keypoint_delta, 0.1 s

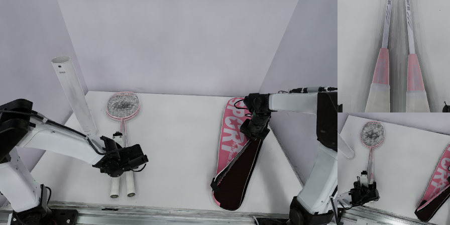R 386 610 513, 11 99 11, -73 1 68, 2. L -183 619 408, -17 75 64, 98 5 20, 92. Camera 670, 2 66 75, 100 -2 0

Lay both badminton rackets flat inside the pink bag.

R500500500497500503503500497 L507516504505489512497496505
